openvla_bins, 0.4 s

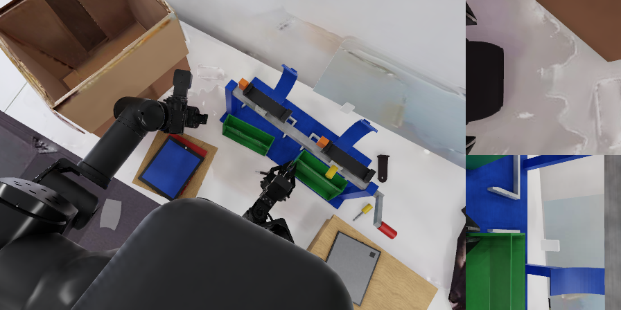R 182 34 929, 57 -64 51, 79 61 -11, 3. L -150 -130 1004, 5 -12 99, 99 16 -3, 106. Camera 966, 0 -20 -98

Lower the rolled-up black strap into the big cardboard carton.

128 129 129 128 128 128 0 129 126 128 129 128 128 253
